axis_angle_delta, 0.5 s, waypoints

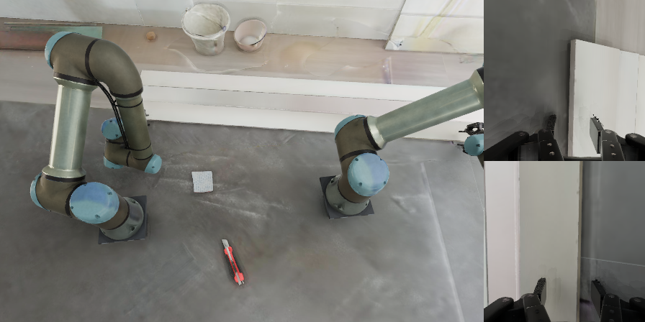R 231 -1026 29, 52 -11 -84, -83 16 -54, 54. L 495 381 27, 64 -12 -76, 75 -14 65, 41. Camera -281 -13 1122, 42 -3 -91, -10 -99 -2

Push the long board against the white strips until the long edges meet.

right position: 1.4 -0.2 -1.0; rotation: 0.19 0.98 0.00 17.8; gripper: 6.5
left position: 0.5 0.1 -0.1; rotation: 0.21 0.98 -0.02 9.9; gripper: 4.1
